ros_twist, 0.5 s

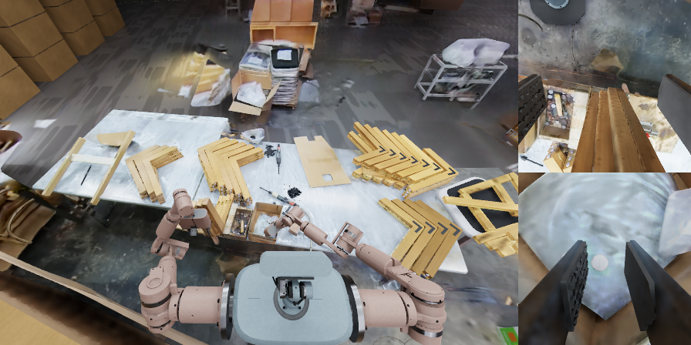R 505 45 126, 31 26 -91, 65 -76 0, 26. L 361 408 374, -7 -3 -100, -3 100 -3, 81. Camera -103 62 1418, 64 4 -77, 2 -100 -3

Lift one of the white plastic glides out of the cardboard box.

right_twist: {linear: {x: -0.004, y: 0.002, z: -0.011}, angular: {x: 0.00, y: 0.00, z: 0.00}}
right_gripper: {position: 0.026}
left_twist: {linear: {x: 0.000, y: 0.000, z: 0.000}, angular: {x: 0.00, y: 0.00, z: 0.00}}
left_gripper: {position: 0.081}
